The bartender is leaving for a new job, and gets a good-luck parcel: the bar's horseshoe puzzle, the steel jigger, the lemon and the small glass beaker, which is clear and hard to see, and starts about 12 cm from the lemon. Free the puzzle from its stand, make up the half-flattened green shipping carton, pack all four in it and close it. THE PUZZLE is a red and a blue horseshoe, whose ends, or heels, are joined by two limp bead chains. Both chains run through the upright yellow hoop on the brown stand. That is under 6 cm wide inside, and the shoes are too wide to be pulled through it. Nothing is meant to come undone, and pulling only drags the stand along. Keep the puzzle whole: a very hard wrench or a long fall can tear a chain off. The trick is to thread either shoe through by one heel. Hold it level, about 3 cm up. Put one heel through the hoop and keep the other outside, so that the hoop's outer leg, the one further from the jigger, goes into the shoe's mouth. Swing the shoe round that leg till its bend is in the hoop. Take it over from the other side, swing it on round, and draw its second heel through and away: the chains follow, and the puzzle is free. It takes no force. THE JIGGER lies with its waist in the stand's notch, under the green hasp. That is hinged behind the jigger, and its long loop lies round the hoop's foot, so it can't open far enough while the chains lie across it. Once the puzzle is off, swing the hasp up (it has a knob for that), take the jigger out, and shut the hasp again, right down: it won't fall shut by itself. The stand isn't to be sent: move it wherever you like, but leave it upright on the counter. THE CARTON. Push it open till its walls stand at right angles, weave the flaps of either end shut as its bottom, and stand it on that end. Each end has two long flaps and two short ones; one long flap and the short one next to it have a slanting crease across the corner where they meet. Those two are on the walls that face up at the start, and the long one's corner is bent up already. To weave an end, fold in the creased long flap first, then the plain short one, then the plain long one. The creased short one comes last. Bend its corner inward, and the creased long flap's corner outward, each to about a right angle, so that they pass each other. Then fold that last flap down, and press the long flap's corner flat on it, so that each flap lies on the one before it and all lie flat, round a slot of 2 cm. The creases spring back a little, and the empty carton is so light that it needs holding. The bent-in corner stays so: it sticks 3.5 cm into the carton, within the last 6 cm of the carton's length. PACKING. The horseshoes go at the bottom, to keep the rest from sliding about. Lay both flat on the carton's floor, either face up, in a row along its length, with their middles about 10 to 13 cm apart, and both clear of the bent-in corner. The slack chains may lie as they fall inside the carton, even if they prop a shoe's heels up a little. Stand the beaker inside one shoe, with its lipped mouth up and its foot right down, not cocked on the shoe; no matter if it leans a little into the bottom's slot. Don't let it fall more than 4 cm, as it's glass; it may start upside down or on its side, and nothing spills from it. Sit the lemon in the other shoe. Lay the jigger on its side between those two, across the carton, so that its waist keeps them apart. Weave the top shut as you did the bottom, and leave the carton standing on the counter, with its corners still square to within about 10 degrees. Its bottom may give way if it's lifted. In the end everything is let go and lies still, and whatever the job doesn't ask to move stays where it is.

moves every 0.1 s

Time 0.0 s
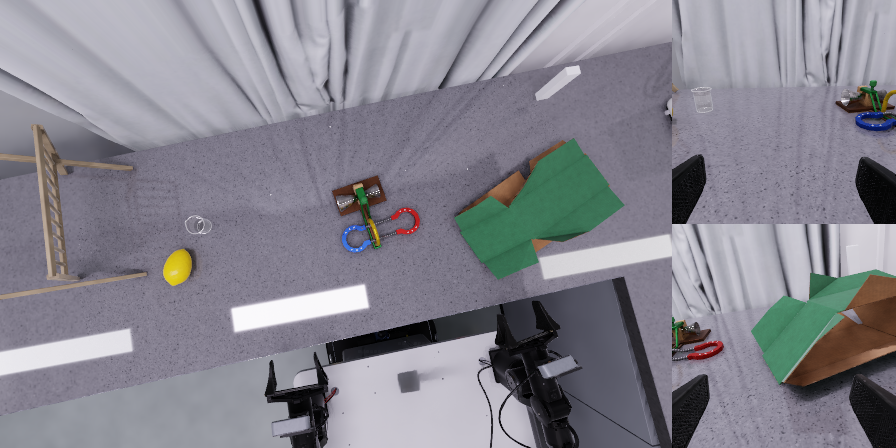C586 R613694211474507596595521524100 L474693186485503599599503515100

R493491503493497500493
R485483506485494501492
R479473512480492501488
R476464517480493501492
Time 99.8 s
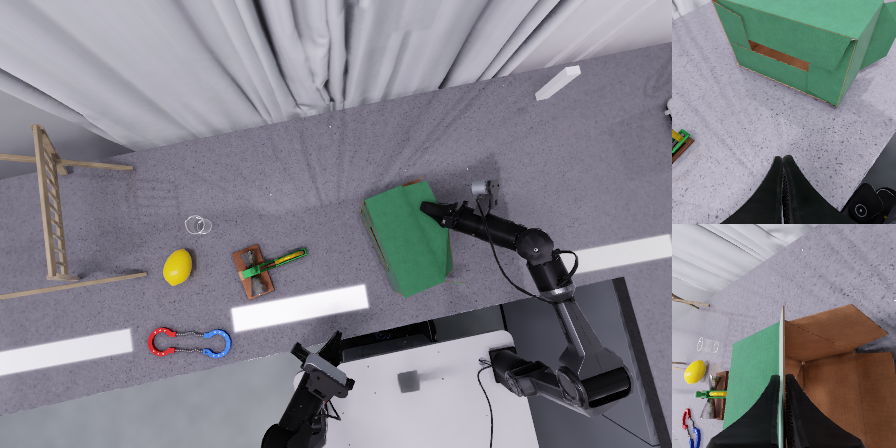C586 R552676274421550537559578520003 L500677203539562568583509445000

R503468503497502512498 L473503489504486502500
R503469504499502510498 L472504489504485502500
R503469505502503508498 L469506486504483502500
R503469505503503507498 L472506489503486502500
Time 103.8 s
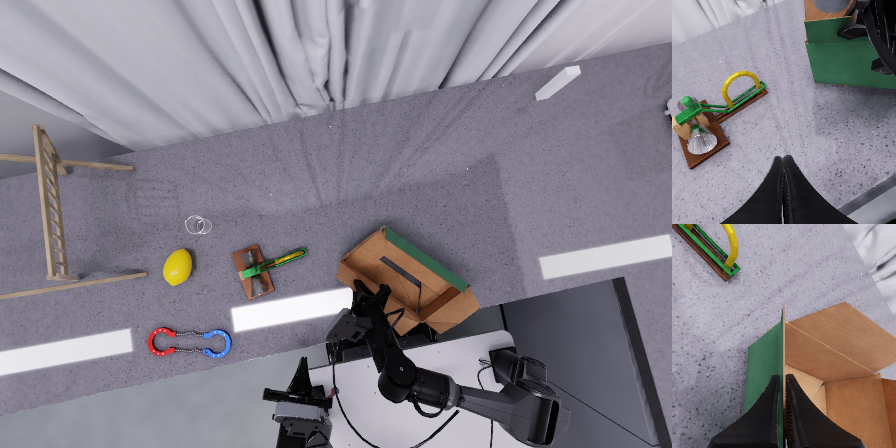C586 R513684229475571566548450572003 L482679190509555583595521476000

R488484498509500505498
R488486499508499505498
R489486501508499506498
R490487503507500506498
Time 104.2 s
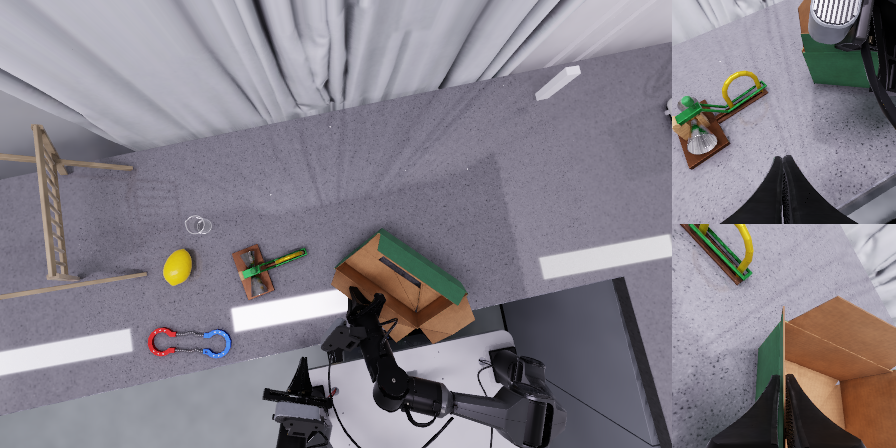C586 R510685225475569568547447571003 L482679190509555583595521476000

R491487505507500505498
R492487506506500505498
R493488508506500505498
R494488509506501505498
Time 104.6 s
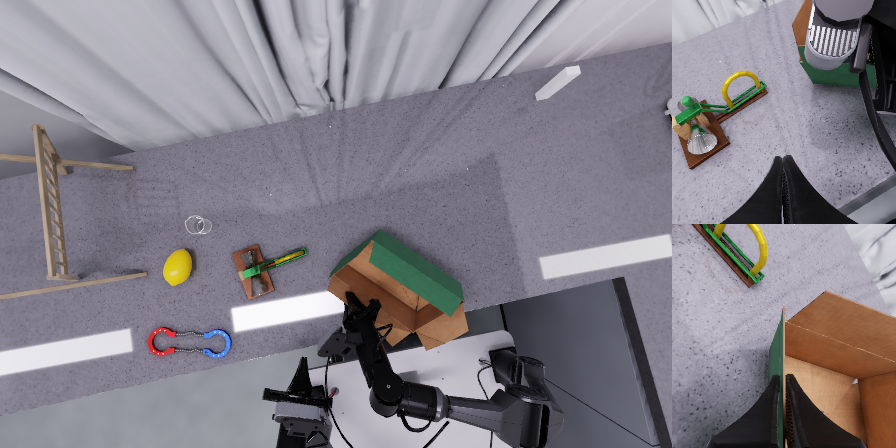C586 R508687222474569568546447571003 L482679190509555583595521476000

R495487511506501505498
R497486512506501505498
R498485514506501505498
R499484515506501505498
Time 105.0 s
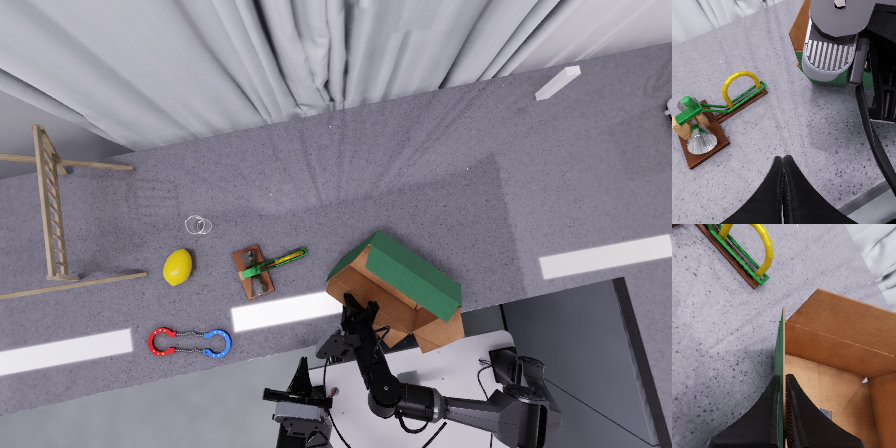C586 R507688221473568568547447571003 L482679190509555583595521476000

R500483515506501504498
R500483515506501504498
R500483514505501504498
R500483510504500504498
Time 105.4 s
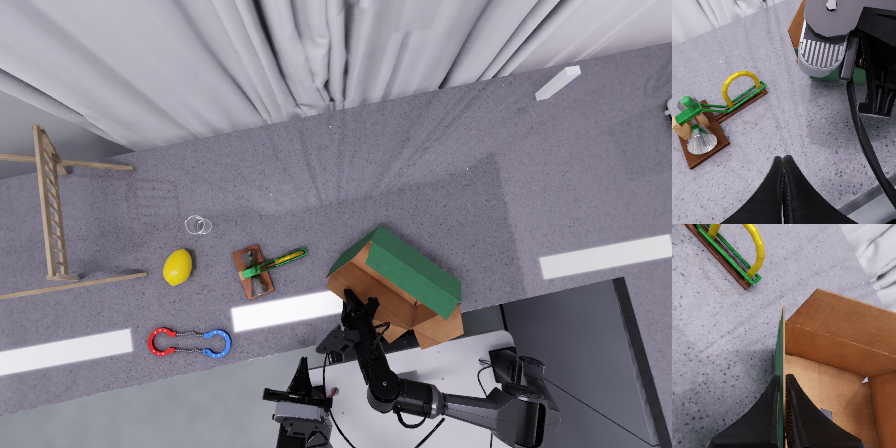C586 R508688224475567570548446569003 L482679190509555583595521476000

R499484505503499504498
R498485501502499503498
R498487499501499503498
R499488498501499503498
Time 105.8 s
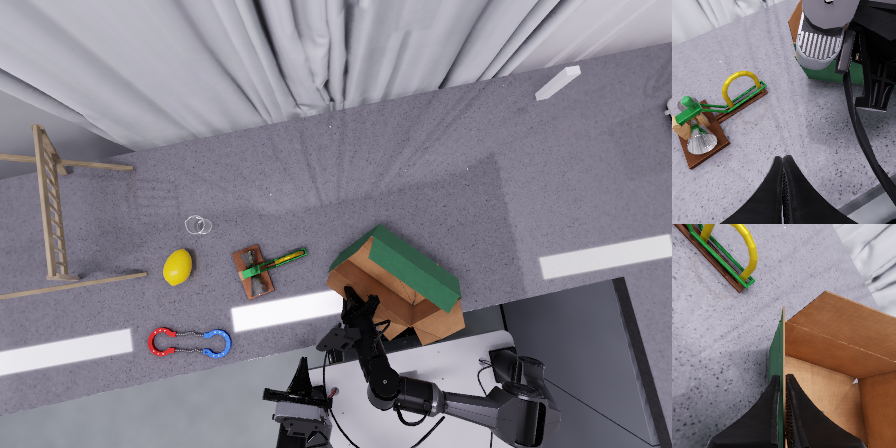C586 R508687225474565571548445568003 L482679190509555583595521476000

R499489498
R499491498
R498495498
R498498499
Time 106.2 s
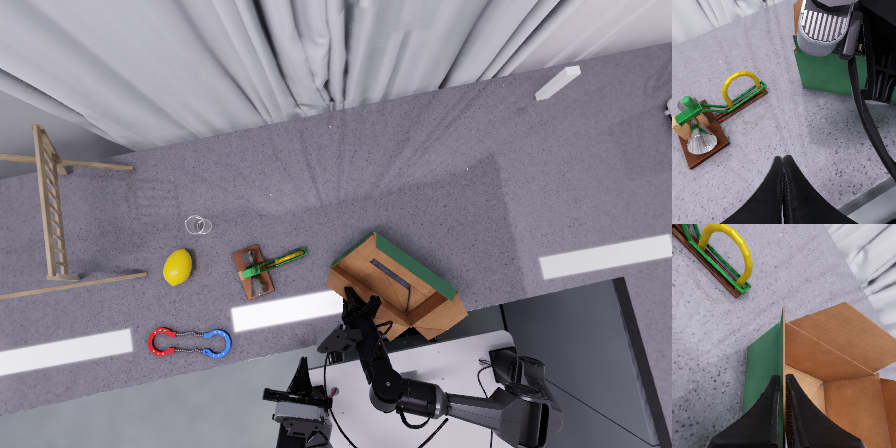C586 R508685225473564571549446568003 L482679190509555583595521476000

hold
hold
hold
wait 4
R500500500500500500538
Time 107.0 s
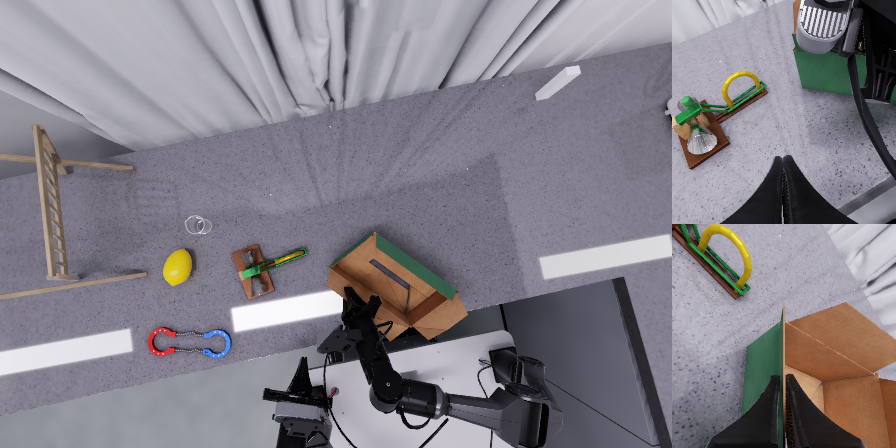C586 R508685225472564571549446568008 L482679190509555583595521476000

R500501500500500500538
R500501500500500500527
R500501499499500500507
hold
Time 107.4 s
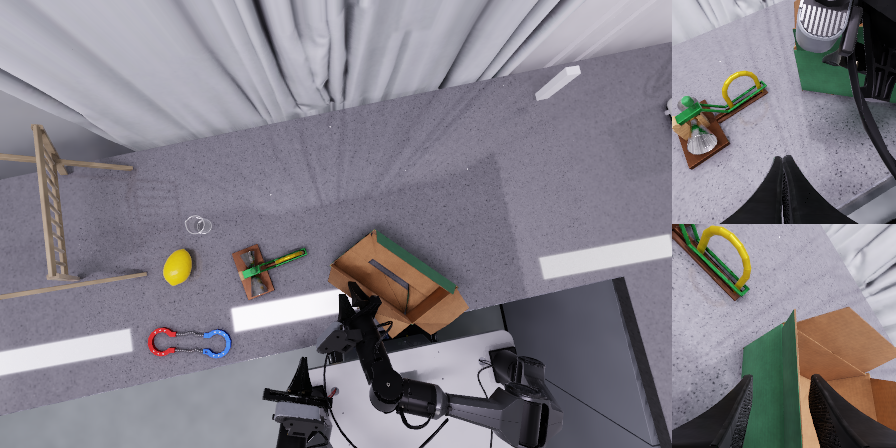C586 R508684225472564572549445568039 L482679190509555583595521476000

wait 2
R504495491
R508487483
R511482477
R514481475
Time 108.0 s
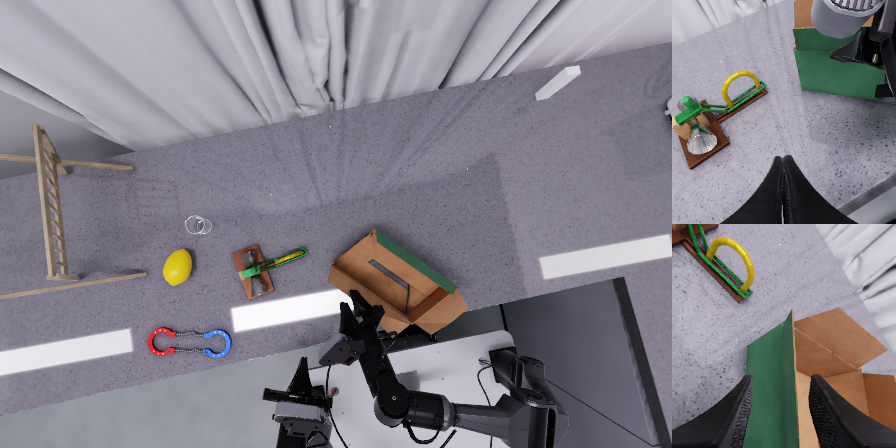C586 R509679220470563572549446568039 L482679190509555583595521476000

R518483482497501500500
R521484488495501502500
R528487501490500506500
R534491511486499510500
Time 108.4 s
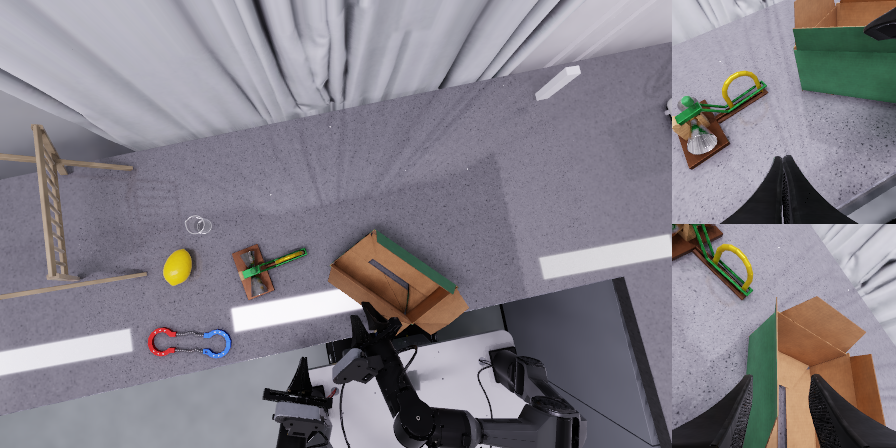C586 R516671216466566567552454572039 L482679190509555583595521476000

R525497513488499508500
R523497514487499510500
R524498514486498511500
R517501511488497509500
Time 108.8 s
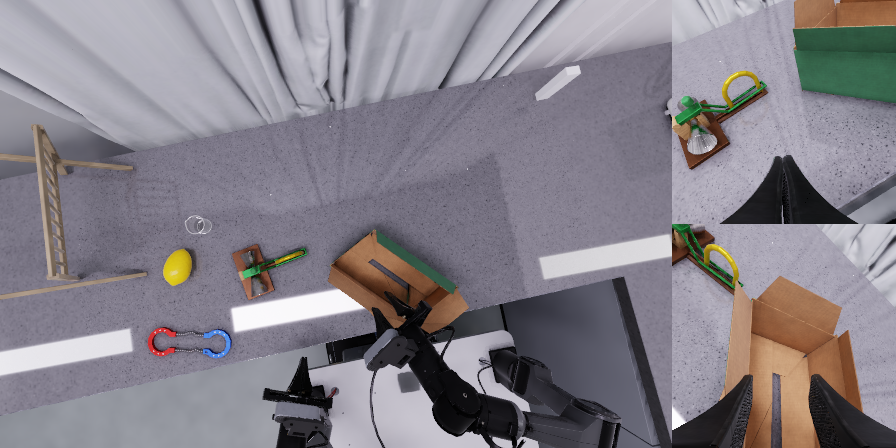C586 R527667222459570559557470576039 L482679190509555583595521476000

R518498512487497510500
R520497513485496512500
R513500510488497510500
R508502511492497508500
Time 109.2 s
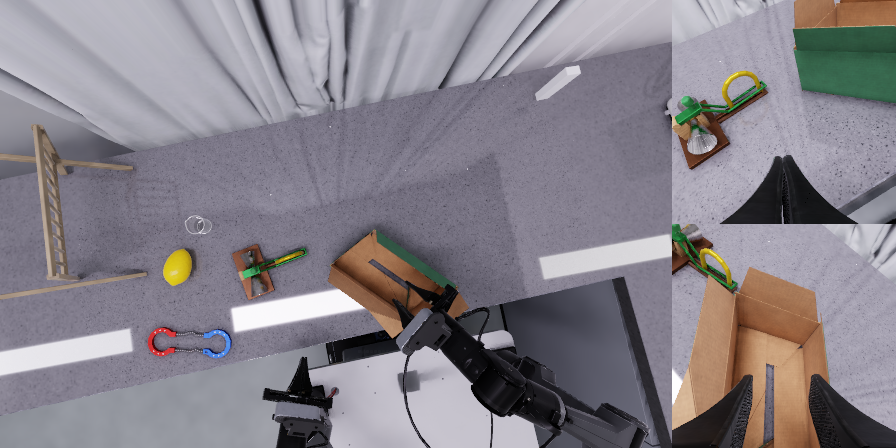C586 R536663227451572550559485579039 L482679190509555583595521476000

R505505513494498506500
R503511518499498501500
R499514520504498498500
R493518519508498495500
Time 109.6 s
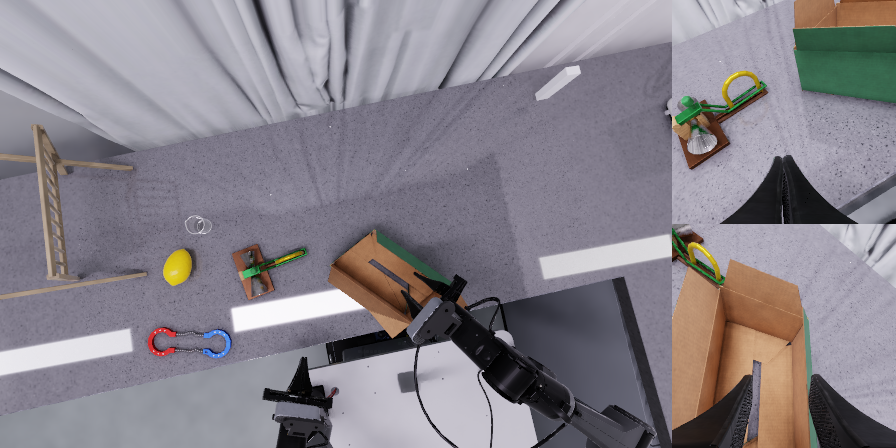C586 R541664232452571551558482580039 L482679190509555583595521476000

R490520518510499493500
R488521517510500493500
R486520510505499496500
R486519508503499497506
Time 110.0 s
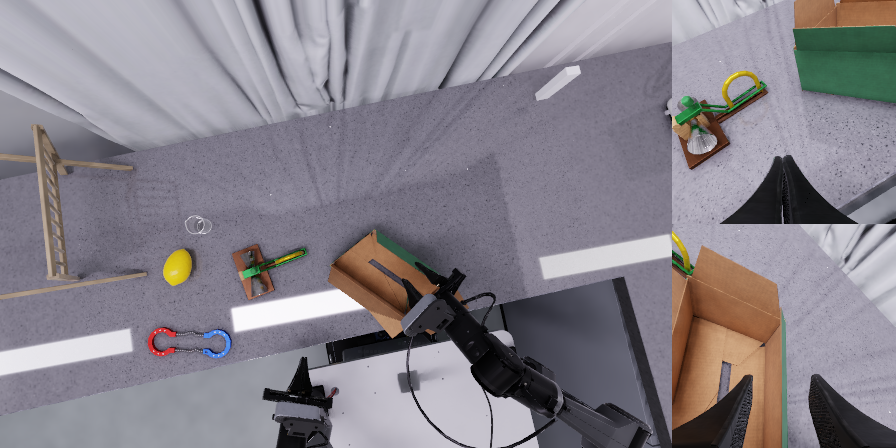C586 R542666237459568560556467576041 L482679190509555583595521476000

R487519507503499497506
R487520507503499496500
R487521508503499496500
R487521508503499496500
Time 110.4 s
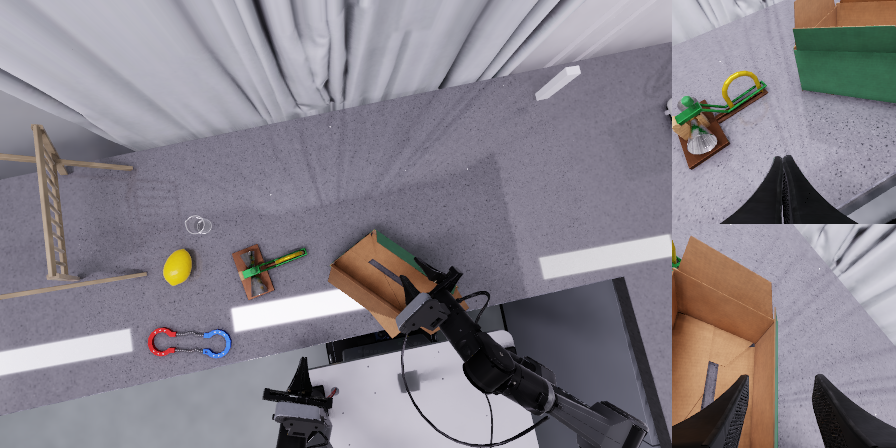C586 R541668239462566565554459573045 L482679190509555583595521476000

R487520507503499496500
R488518505
R489516502
R489516501
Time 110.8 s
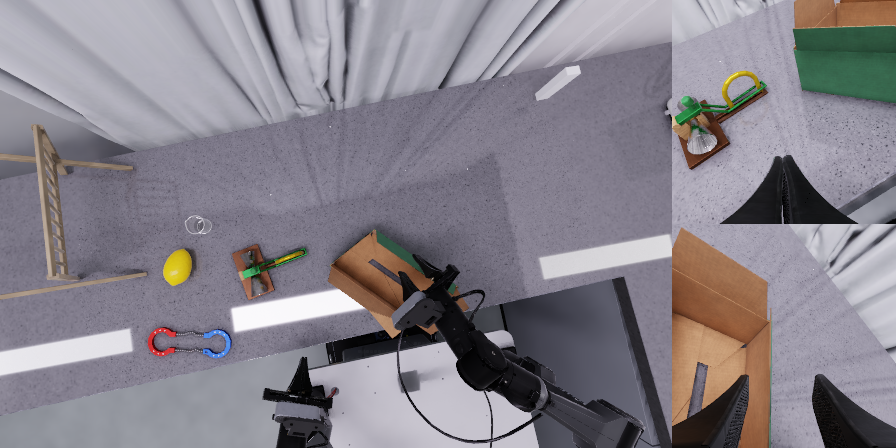C586 R541669240464565567553455572045 L482679190509555583595521476000

R489516500
R489516500
R490516500
R492513500
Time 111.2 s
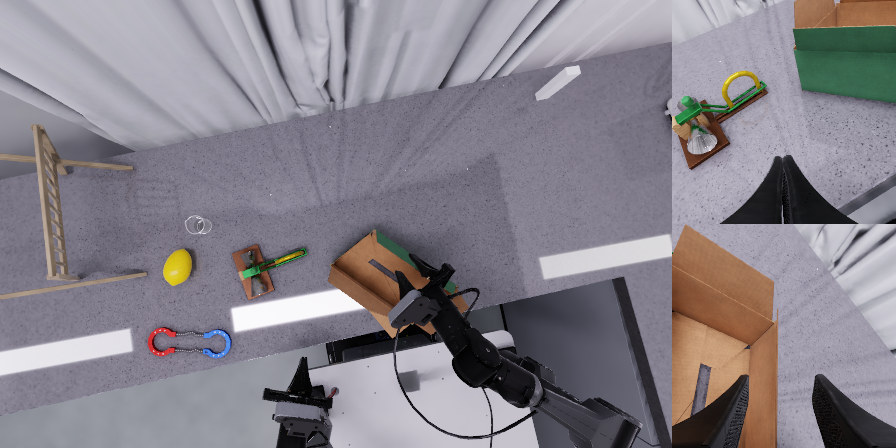C586 R539672241464565567552455572045 L482679190509555583595521476000

R495507499
R497503499
hold
hold
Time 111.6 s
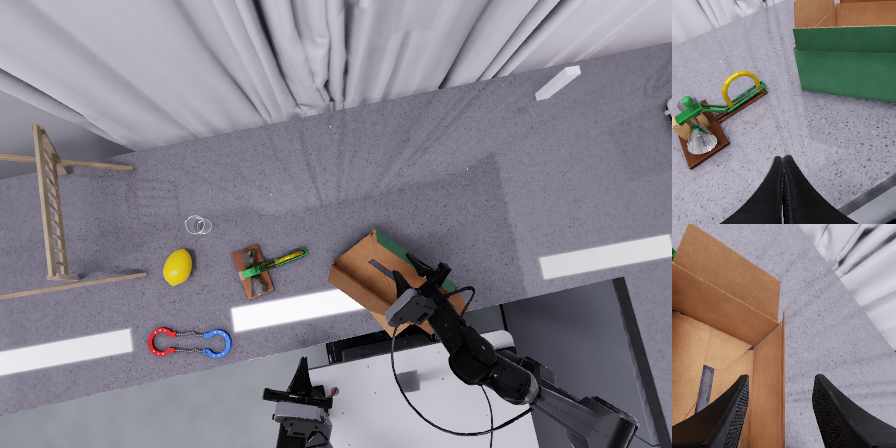C586 R538673240464566566552456573045 L482679190509555583595521476000

hold
hold
R506508503501502497500
R512516506502504494500
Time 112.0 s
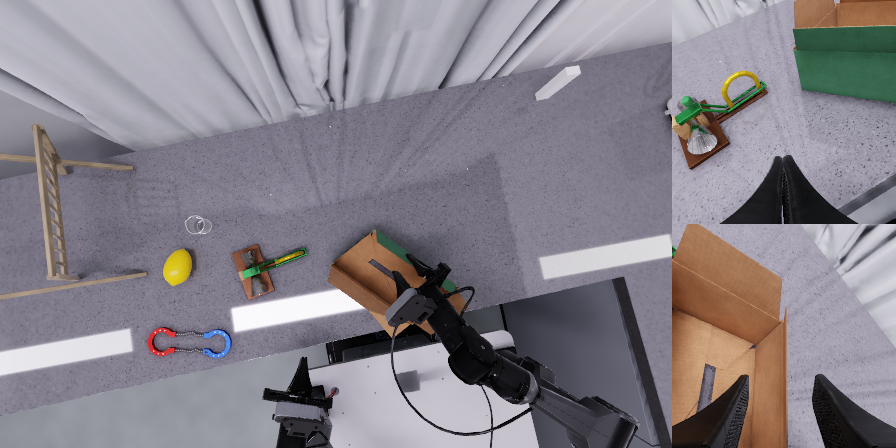C586 R539674240465567566553456573045 L482679190509555583595521476000

R510519510502504494500
R505517514503503495500
R500514515502502497500
R499512517
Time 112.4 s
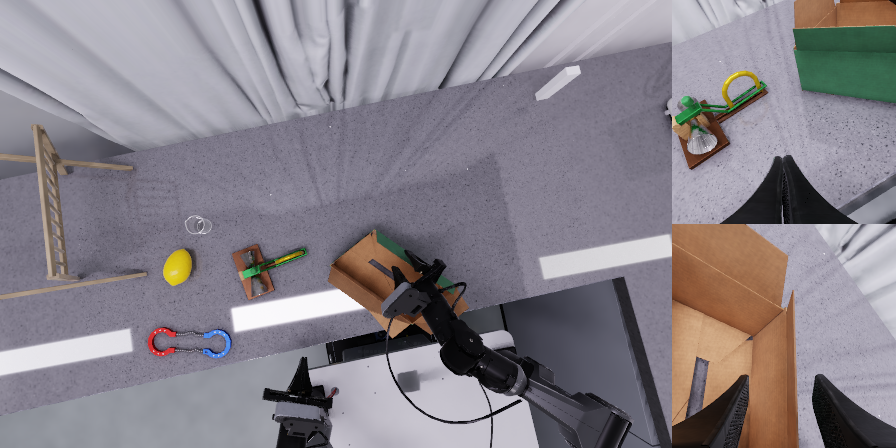C586 R539681243469568567552453571045 L482679190509555583595521476000

R500509515
R501505513
R502499509
R504496507
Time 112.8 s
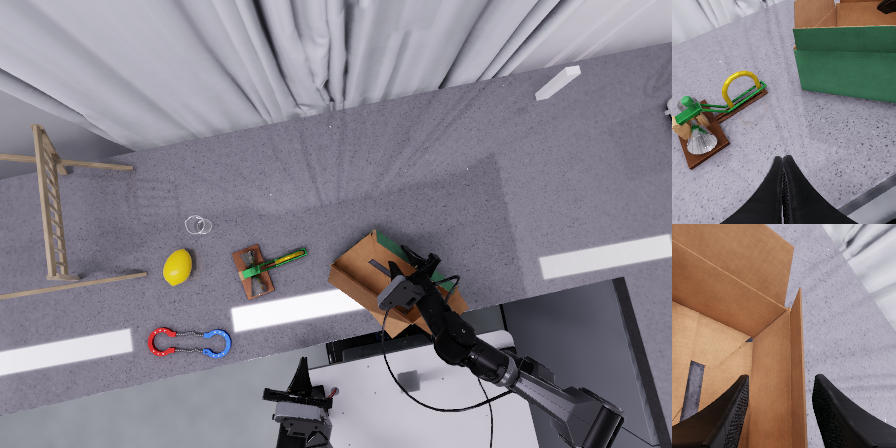C586 R538684245470568566552453572045 L482679190509555583595521476000

R505494506
R505494506
R504494505503501500460
R504494505503501500460
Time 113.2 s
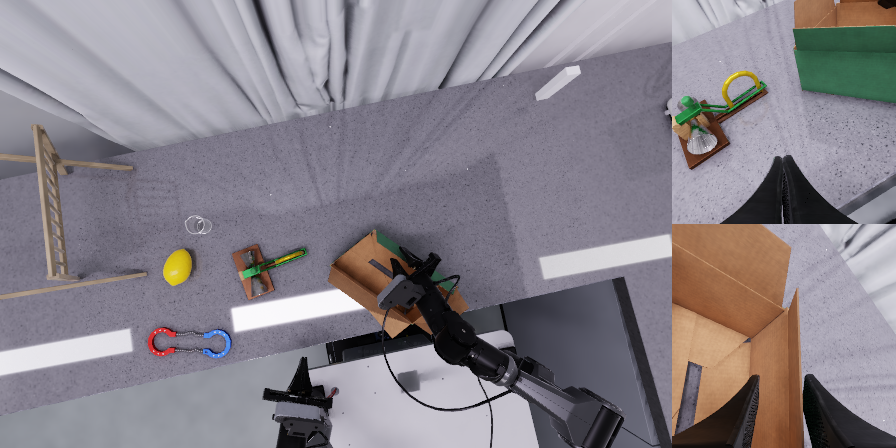C586 R538684246470568567552453571020 L482679190509555583595521476000

R504495504502501500470
R503497502501500500490
R502498500
R501498500
R501498500
R497498502501504500498 L500504502496496497514
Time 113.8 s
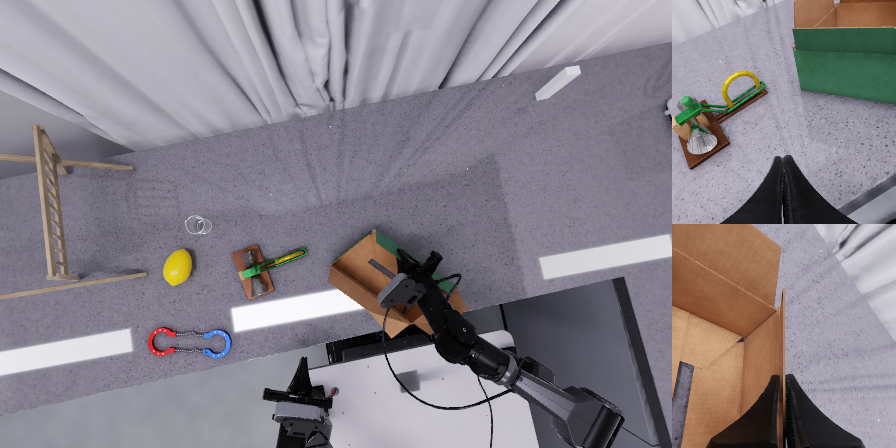C586 R539683247470567568553452570003 L482679190510555583595520475002

R497498502501505500498 L504498509498495495507
R493498504501509501498 L501497514497489493500
R493499502501507500498 L497491518500488495500
R491500503501509500498 L497485524502484493505
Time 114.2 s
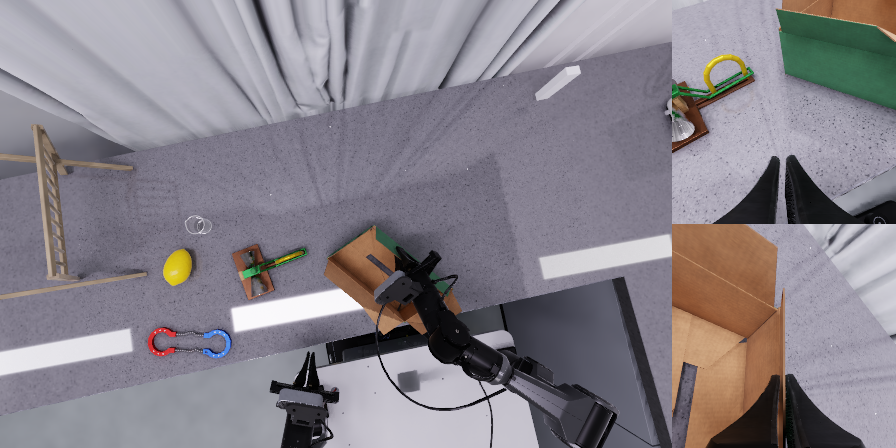C586 R537682248475566571558452565003 L486683192510562578598509480005

R490500505501511500498 L499481529503482492505
R490501506500513502498 L501477533504480490507
R492501506499512504498 L501474535505480490505
R497502505494508508498 L502474535505481491507
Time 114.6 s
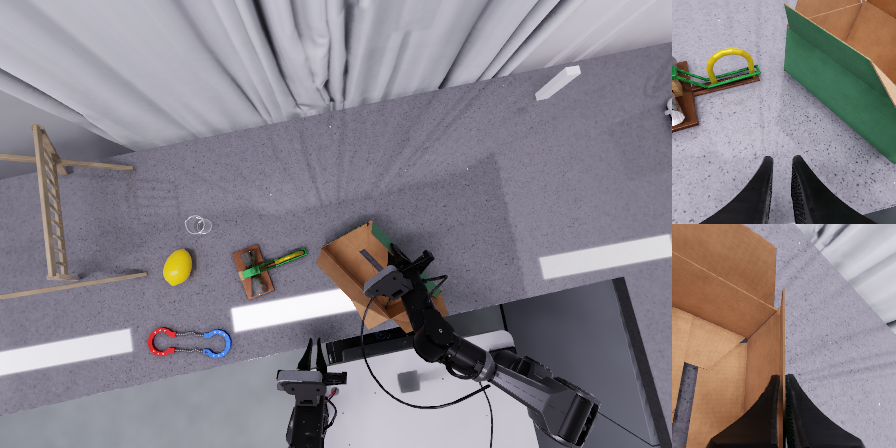C586 R534683250480565573566454559003 L489681200504566575600492502014

R500502504489505513498 L502475533504482492505
R502502503486502516498 L502477532503483492507
R502500503485501518498 L501478531503483492505
R501502502484500519498 L501478531502484492507
